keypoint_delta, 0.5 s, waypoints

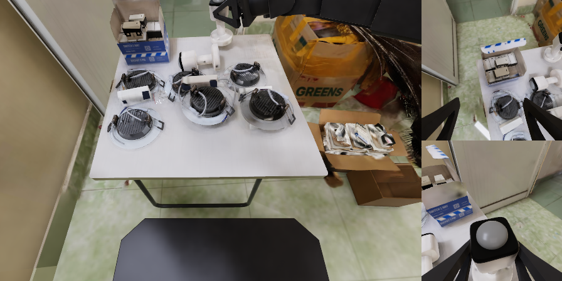R 28 254 545, -82 37 44, 47 -1 88, 49. L -238 127 393, 11 70 70, 99 0 -16, 80. Base. Camera 360, 0 87 50, 100 0 0

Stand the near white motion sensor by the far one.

R498502501520499539480499464 L500500500504500500495500501 B500500500
